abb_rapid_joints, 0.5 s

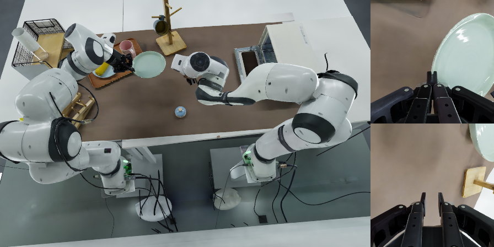R joints 25 -14 21 -139 -23 150 -46, 400 -23 186, 49 13 -86, 80 34 50, 22. L joints -9 -23 -7 -140 -36 124 -10, 443 252 197, 9 -46 -88, 30 -83 47, 3. Camera -229 14 1065, 37 -2 -93, -8 -100 -2
T_ROB_R: MoveAbsJ [24.7,-13.9,21.5,-138.5,-23.0,150.2,-45.8], vmax, fine, tool0;
T_ROB_R: g_MoveTo 22.2;
T_ROB_L: MoveAbsJ [-8.8,-22.7,-7.1,-140.1,-35.5,123.5,-9.5], vmax, fine, tool0;
T_ROB_L: g_MoveTo 2.9;

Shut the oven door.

T_ROB_R: MoveAbsJ [10.8,-13.4,37.0,-135.9,-42.0,122.2,6.7], vmax, fine, tool0;
T_ROB_R: g_MoveTo 13.6;
T_ROB_L: MoveAbsJ [1.3,-20.2,-7.7,-119.9,-6.1,90.2,-32.8], vmax, fine, tool0;
T_ROB_L: g_MoveTo 0.4;
